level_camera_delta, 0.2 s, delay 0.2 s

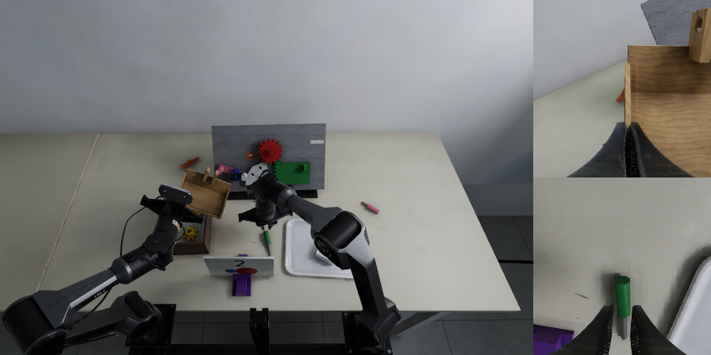R -13 959 463, 0 100 -3, 99 1 13, 16. L -257 786 476, -5 40 91, 90 41 -14, 4. Camera 1030, -1 83 56, 100 1 0

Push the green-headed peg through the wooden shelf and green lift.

R499532496501499500522 L500500500500500500496
